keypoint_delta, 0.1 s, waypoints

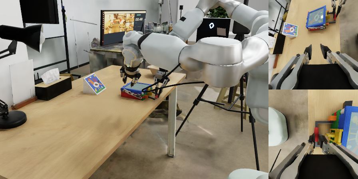R 131 470 1216, -22 96 -18, -90 -13 43, 16. L -29 343 1039, -12 74 66, 90 37 -25, 29. Camera 484, 0 33 94, 100 0 0

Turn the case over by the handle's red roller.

R495471504483497504511501492 L499501499507500501498498503
